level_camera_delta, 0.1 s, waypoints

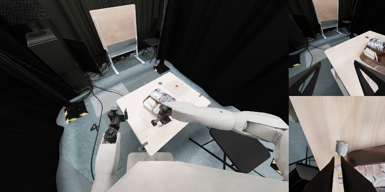R 148 708 224, 6 99 -13, -49 14 86, 18. L -192 600 288, -2 36 93, 100 -2 2, 89. Base. Camera 771, -1 82 57, 100 1 0

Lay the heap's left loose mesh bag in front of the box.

R501456505502479503517 L500500500 B500500500
